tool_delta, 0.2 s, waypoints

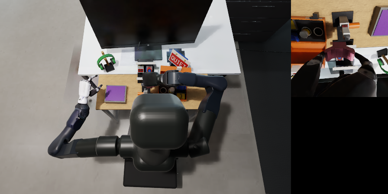R 12 897 377, -2 96 29, -100 -4 4, 65, tips 17 79 174, 18 157 187, 0 92 117, -19 97 119, -36 103 117. L -304 892 402, 69 28 66, -26 -77 59, 58, tips -5 84 166, -4 156 177, 10 97 113, 24 100 112, 41 104 109. Camera 1138, -1 95 31, 100 1 0

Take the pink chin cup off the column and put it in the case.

R503470523501501502455t500500500i500500500 L500500500500500500505t500500500i500500500l500500500
